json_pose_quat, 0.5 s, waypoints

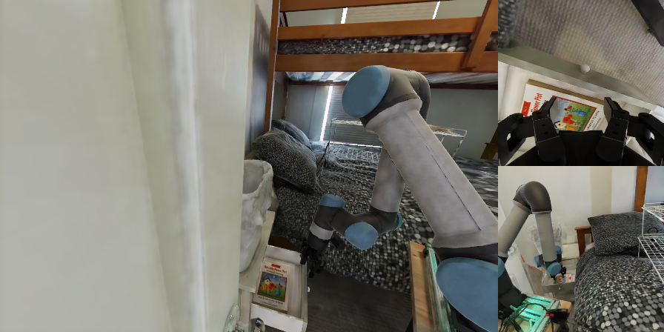R 413 -17 -150, 10 20 -97, -72 69 7, 56. Camera 260 558 456, 59 -73 -34, -77 -63 4
{"arm": {"position": [0.413, -0.017, -0.150], "rotation": [0.086, -0.385, 0.916, 0.075], "gripper": 0.056}}

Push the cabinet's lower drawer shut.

{"arm": {"position": [0.386, -0.024, -0.166], "rotation": [0.070, -0.263, 0.955, 0.117]}}
